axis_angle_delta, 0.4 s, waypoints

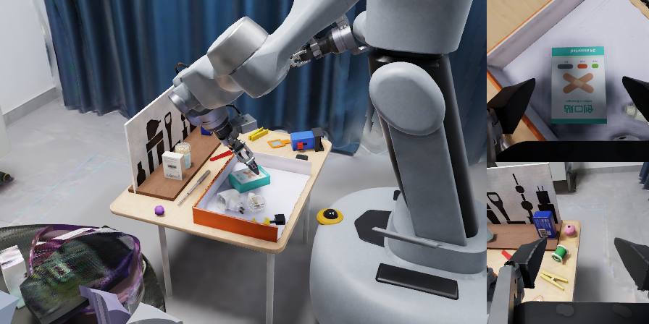R 387 -310 211, 88 14 -46, 11 -99 -10, 73. L 353 31 57, -32 -39 -87, -77 64 0, 91. Camera -54 1102 756, 32 -80 -51, -93 -36 -1

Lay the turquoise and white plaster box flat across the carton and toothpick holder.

right position: 0.0 0.0 0.0; gripper: 7.4
left position: -1.5 -1.6 -4.0; rotation: 0.09 0.34 -0.94 0.3; gripper: 9.1
